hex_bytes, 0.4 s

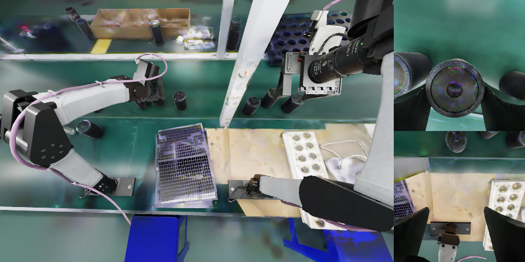R 276 323 247, -1 89 45, 100 2 -1, 87. L -221 548 416, -12 74 66, 99 2 14, 65. Camera 618, -1 93 37, 100 2 0

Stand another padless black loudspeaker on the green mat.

8008008008008008000008068047FC7F380F7FA73D
